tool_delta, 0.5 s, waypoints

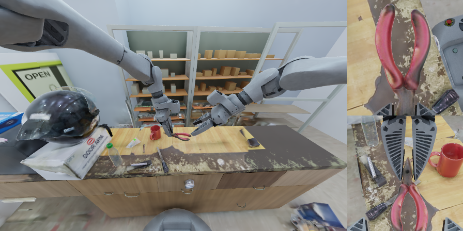R 111 341 408, -65 74 17, 26 1 97, 80. L -19 417 449, 23 97 -7, -28 -1 -96, 22. Base. Camera 636, 0 54 84, 100 0 0

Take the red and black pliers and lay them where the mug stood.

R506503488499502500502 L498499500500499503490 B500500500
